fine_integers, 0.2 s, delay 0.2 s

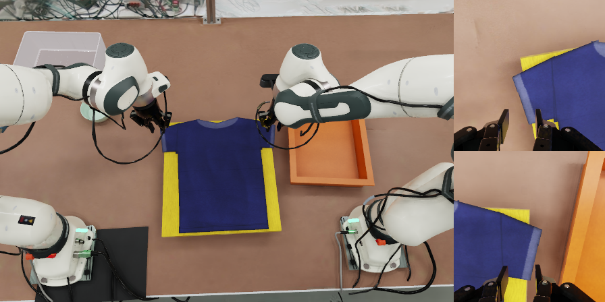R 326 -200 145, -8 9 -99, 7 -99 -9, 37. L 332 201 149, -12 -8 -99, -15 -98 10, 36. Camera -159 -10 1099, 39 -2 -92, -4 -100 1
32629,-19991,14479,-30470,-1170,1151,3733,33207,20067,14945,30356,-2441,-1765,3639

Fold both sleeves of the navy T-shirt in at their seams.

30699,-20671,12631,-31280,2054,68,3671,31284,19998,14399,31216,2387,-317,3719
